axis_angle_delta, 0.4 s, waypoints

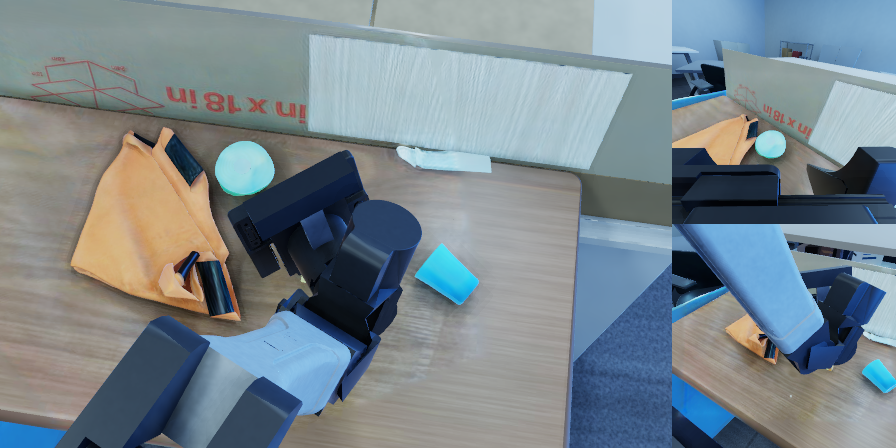R 402 -32 42, 78 57 -27, 61 -79 10, 72. Camera 43 -140 823, 40 7 -91, 17 -99 0

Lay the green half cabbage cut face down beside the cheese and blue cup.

position: 0.3 1.7 1.4; rotation: 0.86 -0.17 0.49 12.2; gripper: 7.2
